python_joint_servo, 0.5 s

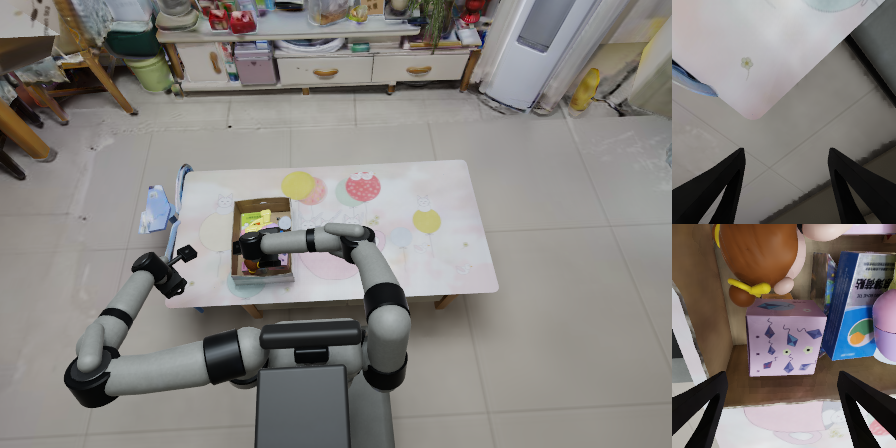R joints -63 -11 -79 -86 11 88 -44, 366 143 132, 12 -9 -99, 99 2 12, 80. L joints -88 96 -97 -112 27 44 -50, 250 431 197, 0 1 -100, -71 -70 -1, 60. Camera -135 -43 1296, 46 -2 -89, -5 -100 -1
right.servo_j([-1.091, -0.193, -1.379, -1.507, 0.190, 1.542, -0.765])
right.gripper.move(0.080)
left.servo_j([-1.534, 1.673, -1.688, -1.962, 0.468, 0.767, -0.881])
left.gripper.move(0.060)

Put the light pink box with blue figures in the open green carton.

right.servo_j([-1.346, 0.311, -1.347, -2.003, 0.663, 1.512, -0.510])
right.gripper.move(0.090)
left.gripper.move(0.061)
